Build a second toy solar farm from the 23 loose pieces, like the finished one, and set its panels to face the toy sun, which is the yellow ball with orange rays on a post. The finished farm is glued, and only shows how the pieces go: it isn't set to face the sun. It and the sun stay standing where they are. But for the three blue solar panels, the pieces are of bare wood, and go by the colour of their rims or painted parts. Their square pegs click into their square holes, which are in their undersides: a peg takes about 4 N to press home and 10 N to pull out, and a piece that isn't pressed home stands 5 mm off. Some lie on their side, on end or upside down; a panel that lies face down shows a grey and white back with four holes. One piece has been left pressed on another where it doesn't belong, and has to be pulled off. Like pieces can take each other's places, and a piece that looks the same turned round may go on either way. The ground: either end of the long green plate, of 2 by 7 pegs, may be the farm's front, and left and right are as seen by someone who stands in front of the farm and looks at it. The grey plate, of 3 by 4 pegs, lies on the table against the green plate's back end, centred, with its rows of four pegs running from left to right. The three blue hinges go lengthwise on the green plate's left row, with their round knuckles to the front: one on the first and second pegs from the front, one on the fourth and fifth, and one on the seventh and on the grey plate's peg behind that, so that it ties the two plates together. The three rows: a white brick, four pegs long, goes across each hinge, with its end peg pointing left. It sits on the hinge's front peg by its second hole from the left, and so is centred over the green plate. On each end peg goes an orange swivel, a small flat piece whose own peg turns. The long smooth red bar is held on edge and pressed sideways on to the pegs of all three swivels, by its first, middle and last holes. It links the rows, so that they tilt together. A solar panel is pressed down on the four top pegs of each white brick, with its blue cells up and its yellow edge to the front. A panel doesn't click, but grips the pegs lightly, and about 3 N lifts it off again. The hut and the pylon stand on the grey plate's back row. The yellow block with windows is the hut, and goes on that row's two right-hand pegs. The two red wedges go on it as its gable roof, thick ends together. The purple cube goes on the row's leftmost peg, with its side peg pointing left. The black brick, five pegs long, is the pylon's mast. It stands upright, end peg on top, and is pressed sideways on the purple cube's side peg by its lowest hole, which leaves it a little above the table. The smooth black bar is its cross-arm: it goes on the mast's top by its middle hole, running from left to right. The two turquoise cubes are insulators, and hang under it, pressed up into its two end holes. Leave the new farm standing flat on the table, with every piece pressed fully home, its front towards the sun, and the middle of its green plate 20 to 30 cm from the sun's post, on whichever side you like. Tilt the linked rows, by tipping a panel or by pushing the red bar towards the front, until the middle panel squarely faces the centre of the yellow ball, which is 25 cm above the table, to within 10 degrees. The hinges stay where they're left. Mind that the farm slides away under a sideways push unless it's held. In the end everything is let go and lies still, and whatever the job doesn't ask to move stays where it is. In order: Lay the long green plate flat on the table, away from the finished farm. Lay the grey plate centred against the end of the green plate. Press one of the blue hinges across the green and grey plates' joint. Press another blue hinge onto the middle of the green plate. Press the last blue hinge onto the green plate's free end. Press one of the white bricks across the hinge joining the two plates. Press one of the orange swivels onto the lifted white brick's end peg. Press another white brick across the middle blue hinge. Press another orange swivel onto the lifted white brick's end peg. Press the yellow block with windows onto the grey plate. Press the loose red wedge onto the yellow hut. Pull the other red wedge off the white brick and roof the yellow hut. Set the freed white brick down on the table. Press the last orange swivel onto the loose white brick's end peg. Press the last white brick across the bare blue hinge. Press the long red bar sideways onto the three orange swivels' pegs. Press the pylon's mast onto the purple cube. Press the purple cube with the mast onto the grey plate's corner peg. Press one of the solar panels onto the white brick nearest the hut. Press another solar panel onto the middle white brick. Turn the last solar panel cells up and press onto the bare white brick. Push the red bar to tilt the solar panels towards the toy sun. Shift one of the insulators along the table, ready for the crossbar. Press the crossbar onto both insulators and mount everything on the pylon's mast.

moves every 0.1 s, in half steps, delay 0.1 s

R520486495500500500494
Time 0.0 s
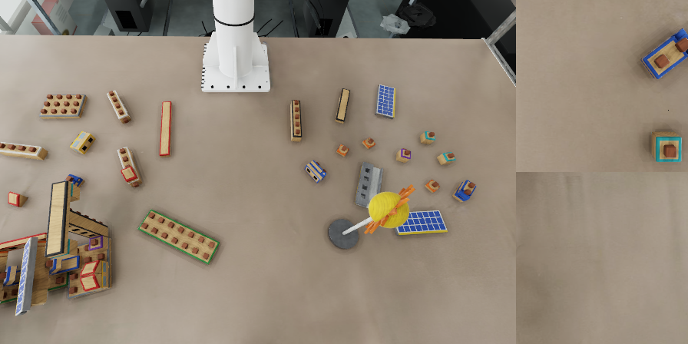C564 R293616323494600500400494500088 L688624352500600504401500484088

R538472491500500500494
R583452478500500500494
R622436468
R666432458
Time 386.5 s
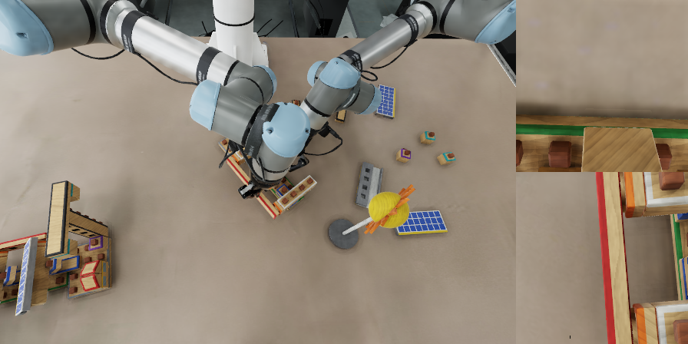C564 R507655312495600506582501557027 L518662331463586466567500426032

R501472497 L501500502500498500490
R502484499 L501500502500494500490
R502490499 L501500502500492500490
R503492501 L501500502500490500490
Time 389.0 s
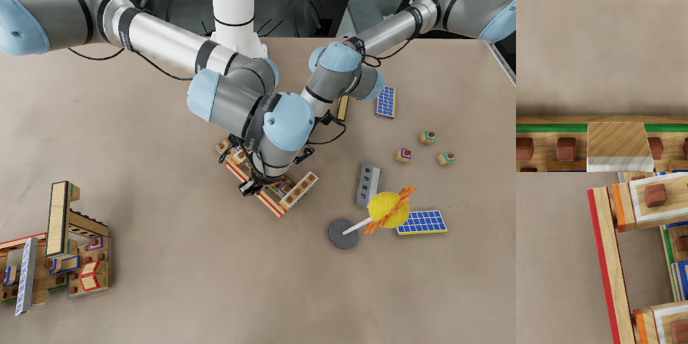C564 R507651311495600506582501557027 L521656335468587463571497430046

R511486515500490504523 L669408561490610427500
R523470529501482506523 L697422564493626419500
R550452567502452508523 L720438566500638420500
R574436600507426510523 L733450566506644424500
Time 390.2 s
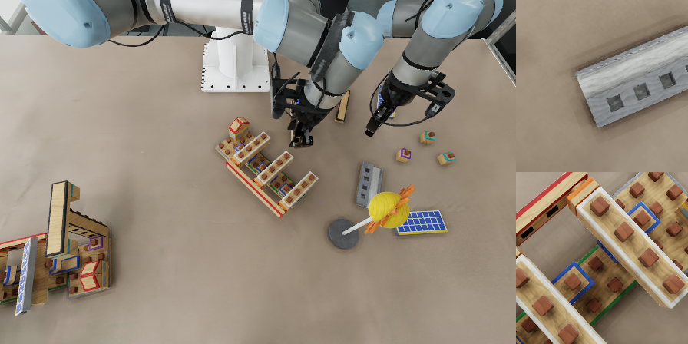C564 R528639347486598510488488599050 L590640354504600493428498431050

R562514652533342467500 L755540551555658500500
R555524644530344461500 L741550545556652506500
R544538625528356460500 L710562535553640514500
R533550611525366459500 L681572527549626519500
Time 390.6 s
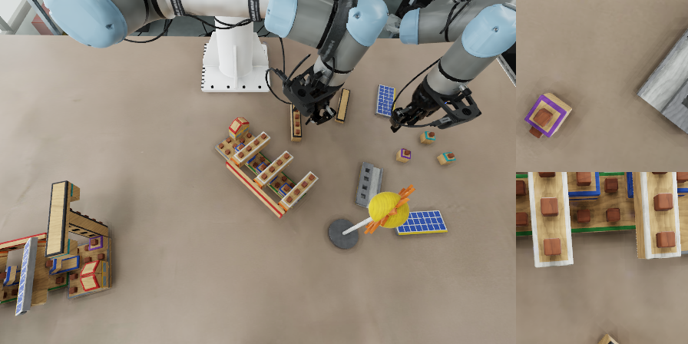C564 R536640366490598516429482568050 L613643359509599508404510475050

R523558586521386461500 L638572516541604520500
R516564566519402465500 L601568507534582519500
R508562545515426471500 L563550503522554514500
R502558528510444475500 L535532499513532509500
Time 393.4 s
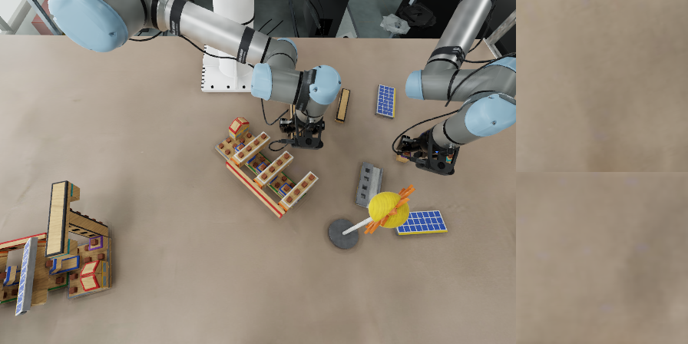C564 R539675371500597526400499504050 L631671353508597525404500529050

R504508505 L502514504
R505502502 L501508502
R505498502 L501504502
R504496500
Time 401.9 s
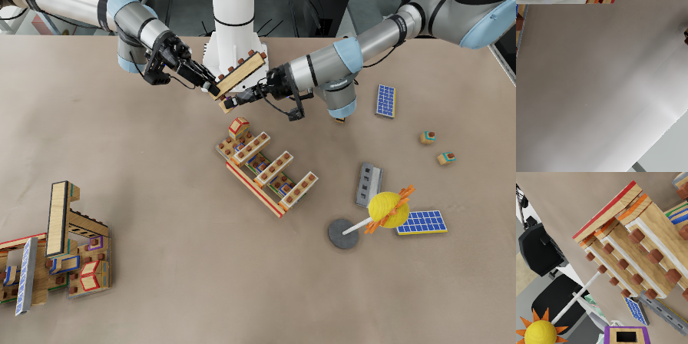C564 R479624368578533447523564573032 L483628362411544489477436427032

L497498504
R497498504 L497498504
R495498504 L497498504
R494496505 L497500504
R494496507 L497500504
R494496507
R494496507
R494496507
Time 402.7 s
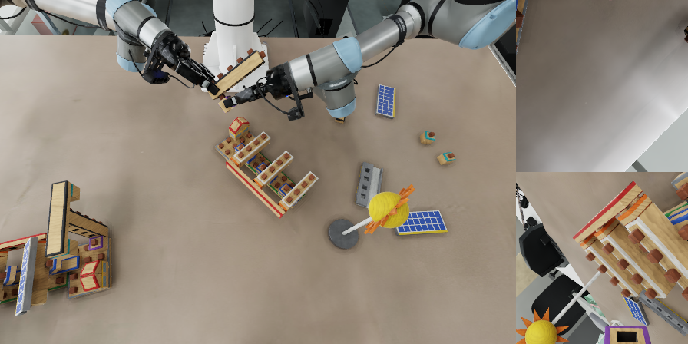C564 R478623368578533447523564573032 L483628362411544490477436427032

R496496506
R495498504
R497498504
hold
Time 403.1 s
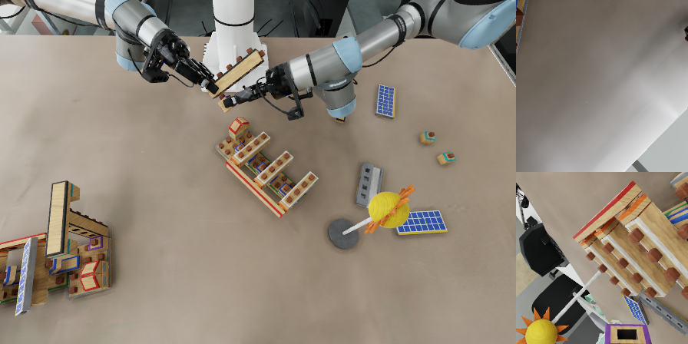C564 R478623369578533447523564573032 L483628363411544490477436427032

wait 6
R502502499
R503504496499498498490
R503504496
R505506496
R506504493
R506504493
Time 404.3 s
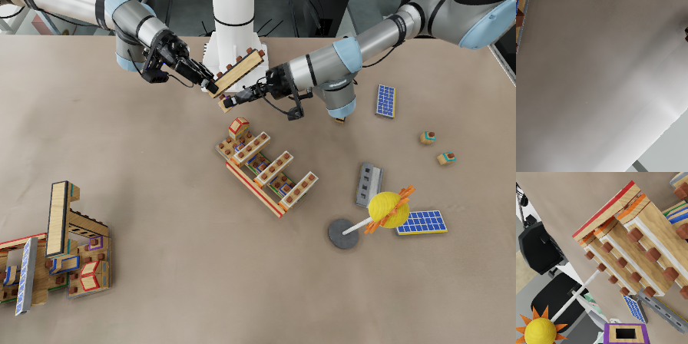C564 R478623369579532447523564573032 L483628363411544490477436427032

R506504493
R506504493
R506504493
R505504496
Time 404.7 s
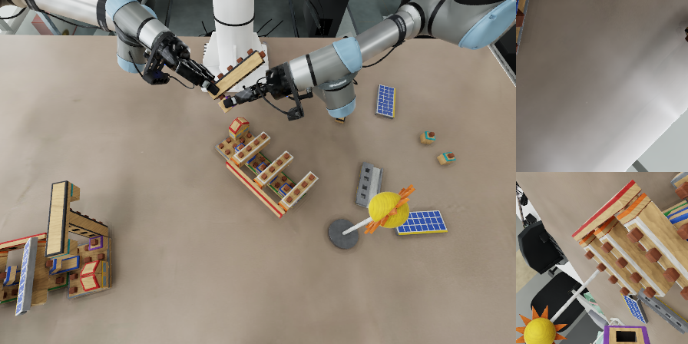C564 R478624368579532448522564573032 L483628363411544490477436427032

R505504496
R505504496
R500500500
hold
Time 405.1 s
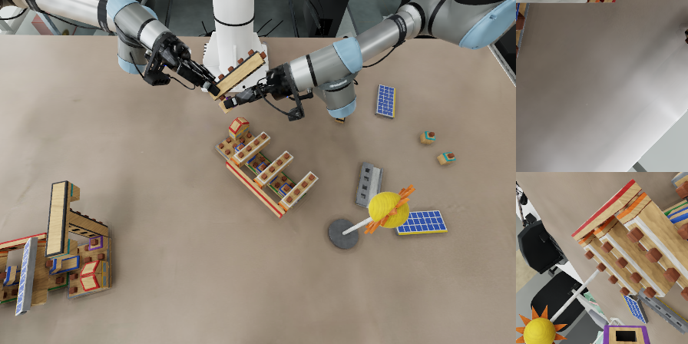C564 R479624368579532448523564573032 L483628362411544489477436427032

L499496503
L499496503
L499496503
R497498504
R497498504
R495498504
R495496504
R495496504
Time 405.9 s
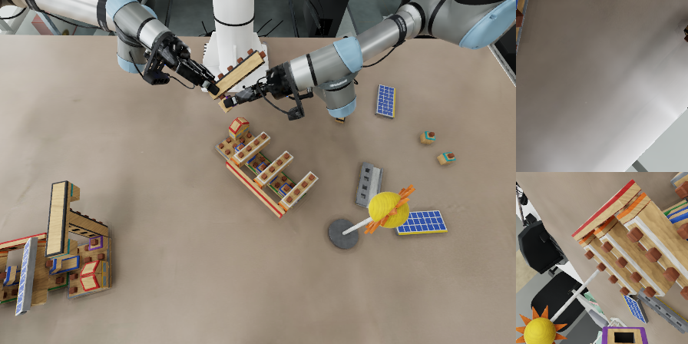C564 R478624368579532448523564573032 L483627362411544490477436427032

R495496503
R495496503
R496498502
hold
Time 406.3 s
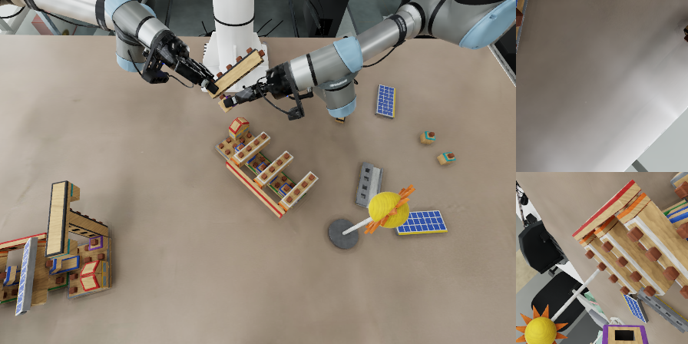C564 R478623369579532448523564573032 L483627363411544490477436427032

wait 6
R502500499
R504500498
R505500497
R506500495
R506502495
R506504493
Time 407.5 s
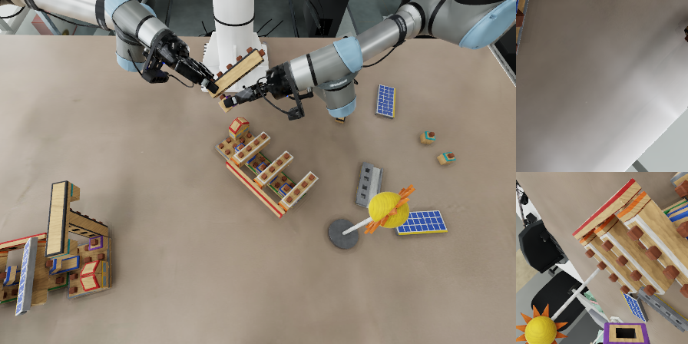C564 R478623369579532448523564573032 L483627363411544490477436427032

R506504493
R504504494
R504504494
R504504494
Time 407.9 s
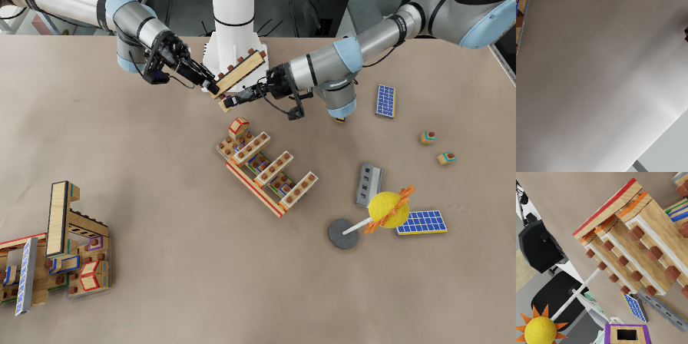C564 R479623368579532448522564573032 L483628363411544490477436427032

R506506493
R506504493
R504504494
R500500500
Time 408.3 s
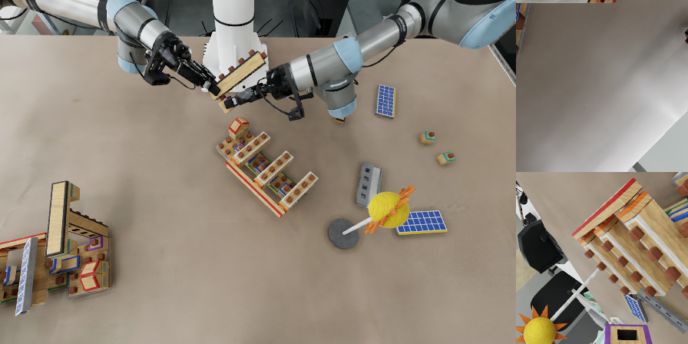C564 R479624368579532448522564573032 L484628362411545489477436427032

R500500500 L496496502
R498500501 L496496502
L496496502
R497498504 L496496502
R495498504 L496496502
R495496504 L496496502
R494496505
R495496503
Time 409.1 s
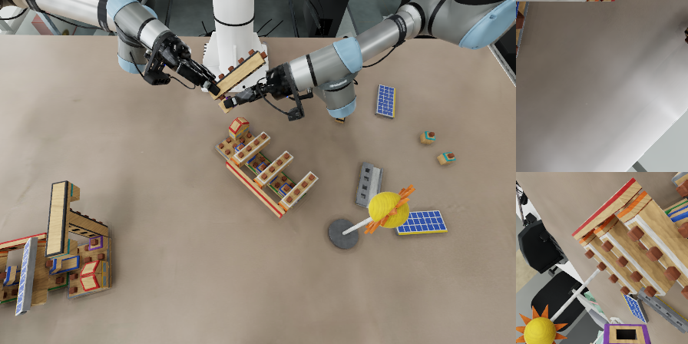C564 R479624368579532448523564573032 L483628362411544490477436427032

R495496503
R495496504
R494496505
R494496505
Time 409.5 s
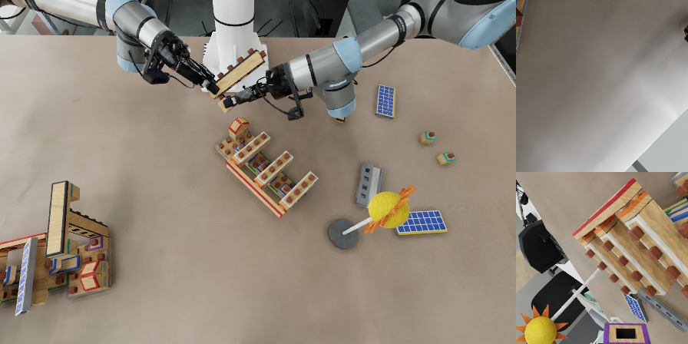C564 R478623368579532448523564573032 L483627362411544490477436427032

R494498505
R495498503
hold
hold
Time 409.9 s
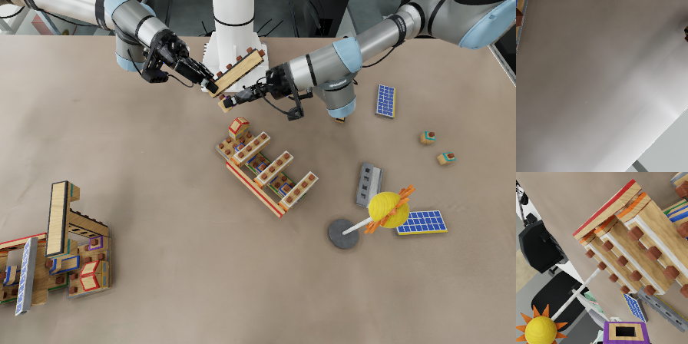C564 R478623369579532448523564573032 L483627362411544490477436427032

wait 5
R493496508
R485490514
R483488515
R481488516
R485492511
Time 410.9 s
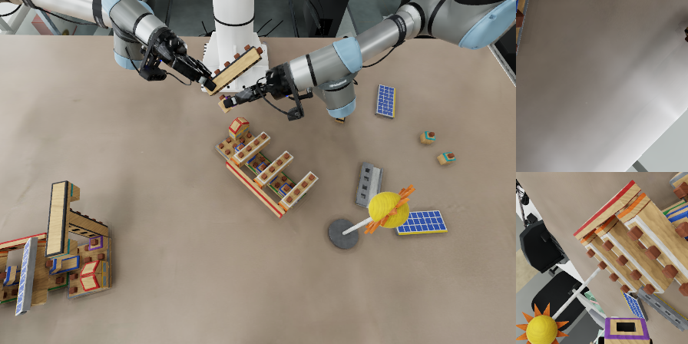C564 R476622370579532448523564573032 L483628362411544490477436427032

R490496507
R495498504
hold
hold
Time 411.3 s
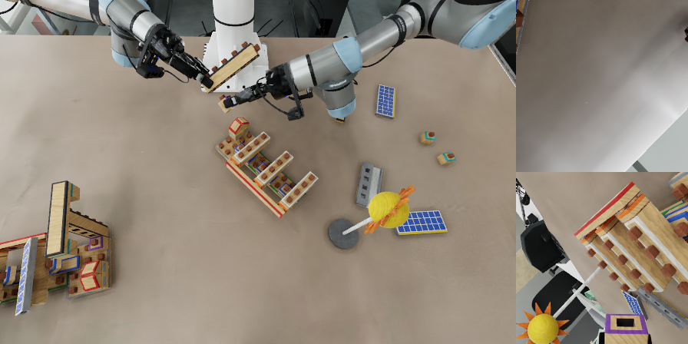C564 R475621371579532448523564573032 L483628362411544490477436427032

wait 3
R509506491499500498490
R518512482500498496490
R521516479
R522516476
R516512482
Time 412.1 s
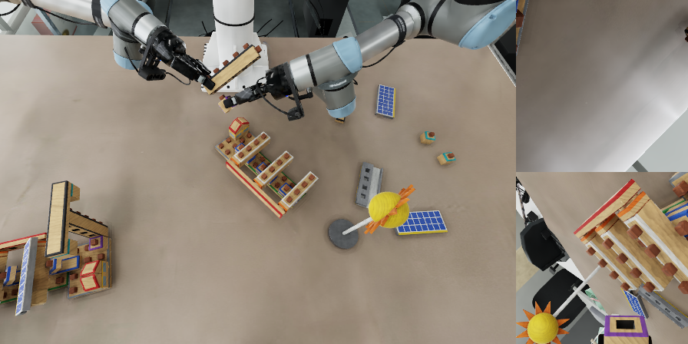C564 R476622370580531448523564573032 L483628362411544490477436427032

R510508489
R506506493
R503504496
R501502497
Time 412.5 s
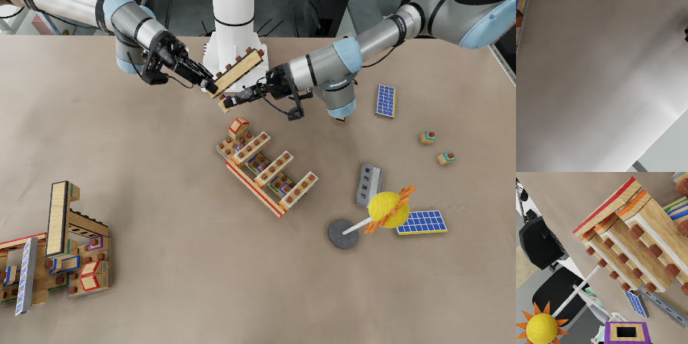C564 R477623369580530448523564573032 L483628362411544490477436427032

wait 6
R502500499
R504502498
R505504496
R503504496
R503504496
R503502496
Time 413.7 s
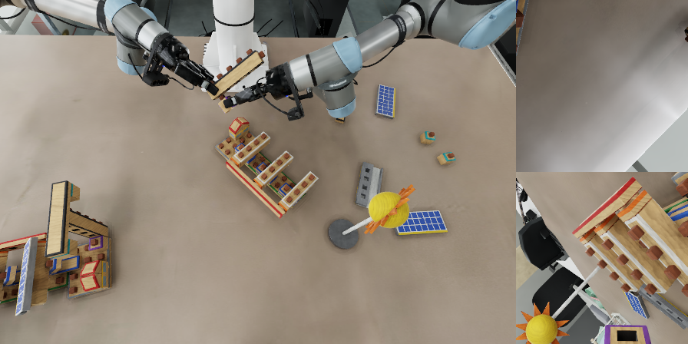C564 R478624368580530448523564573032 L483628362411544490477436427032

R505502496
R505504496
R505504496
R500500500
R500500500
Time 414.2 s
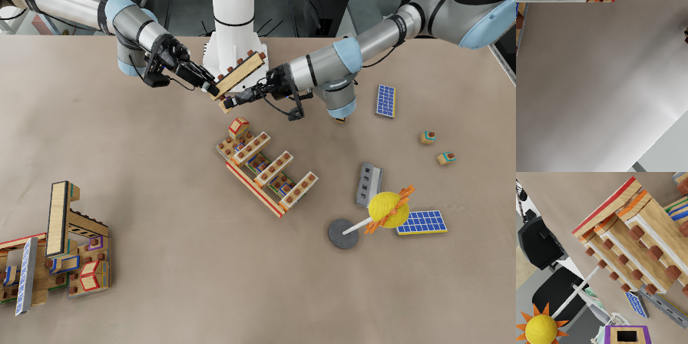C564 R478624368580530448523564574032 L483628362411544489477436427032

R498498501
hold
R497498504
R495498504
R494498505
R494498507
R494496507
R494496507
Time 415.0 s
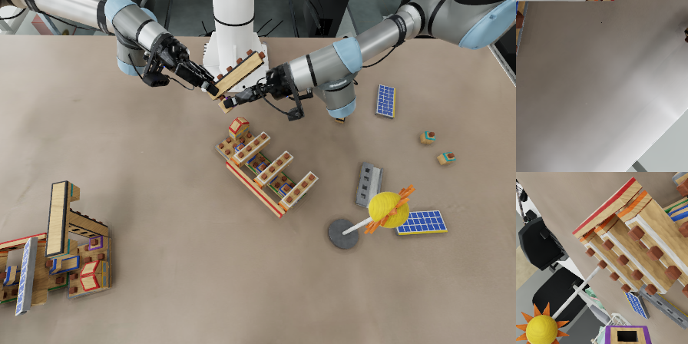C564 R478624368580530448523564574032 L483628362411544490477436427032

R494496507
R494496505
R495498504
R497498504
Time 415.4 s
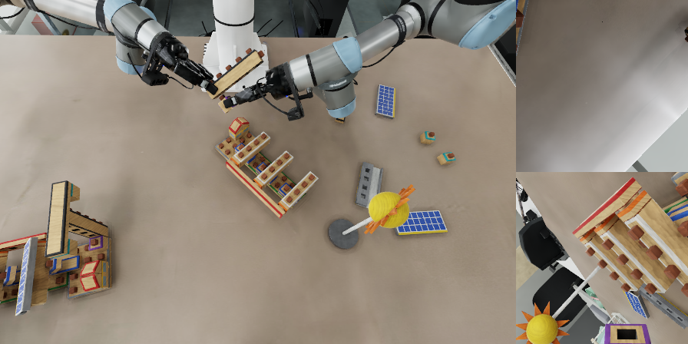C564 R477623368580530448523564574032 L483628362411544490477436427032

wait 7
R501502497
R503502496
R503504496
R504504494
R506504493
R504504494
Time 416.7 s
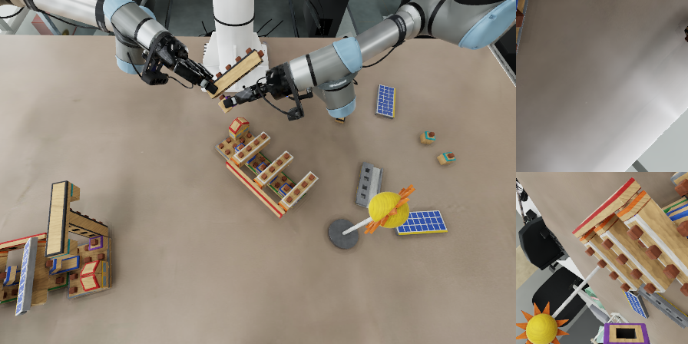C564 R477623369580531448523564573032 L483628362411544490477436427032

R504504494
R504504494
R506504493
R506504493
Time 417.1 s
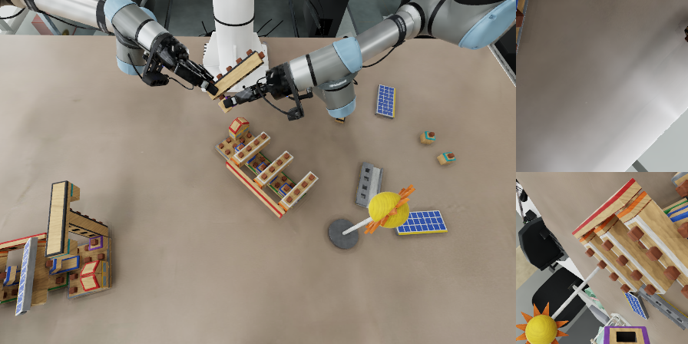C564 R478624368580531448523564573032 L483628362411544490477436427032

R506504493
R506504493
R500500500
R500500500
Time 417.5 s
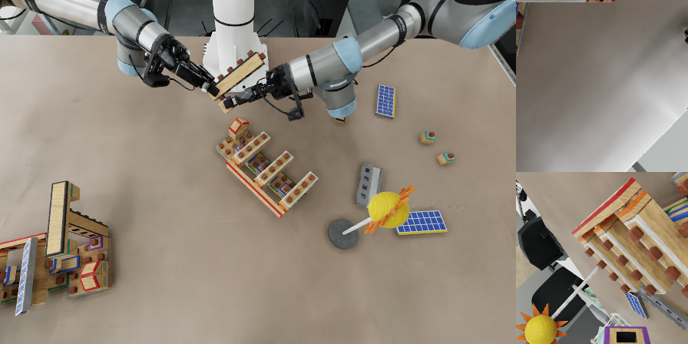C564 R478624368580530448523564574032 L483628362411544489477436427032

R498498501
hold
R495498504
R494496505
R493494508
R491492509
R494494507
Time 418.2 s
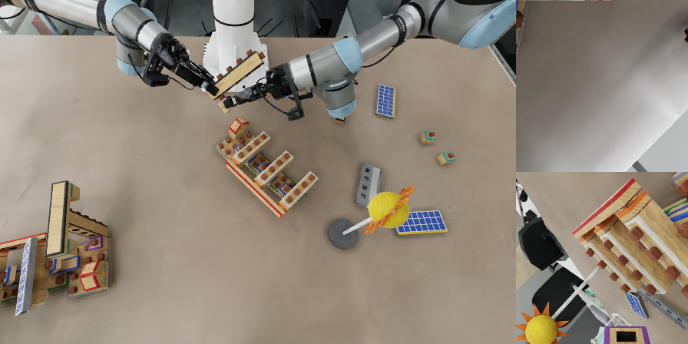C564 R478624368580531448523564573032 L483628362411544490477436427032

R495496504
R497498504
hold
hold
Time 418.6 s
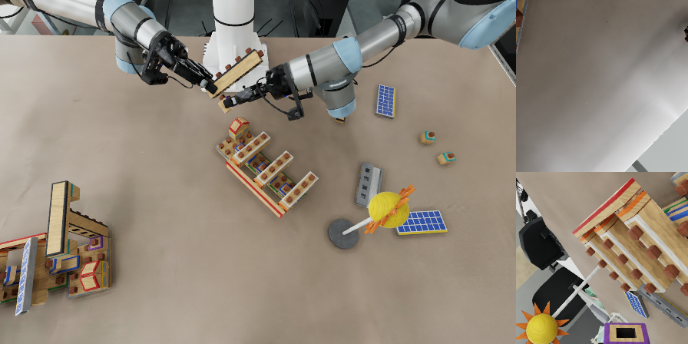C564 R477623369580531448523564573032 L483628362411544490477436427032

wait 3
R492494506
R485486514
R480484518
R479482521
R485488516
R490492511
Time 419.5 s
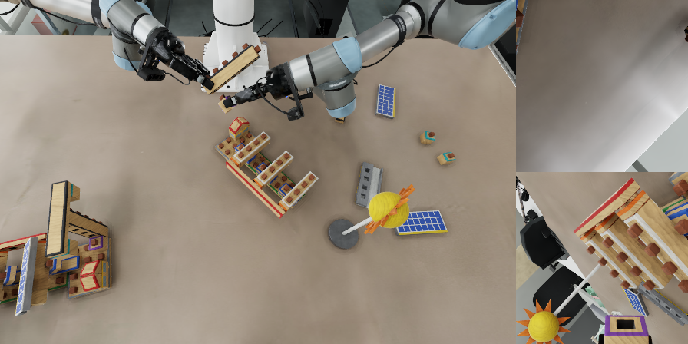C564 R475621371580530448523564573032 L483628362411544490477436427032

R494496505
R497498504
hold
hold
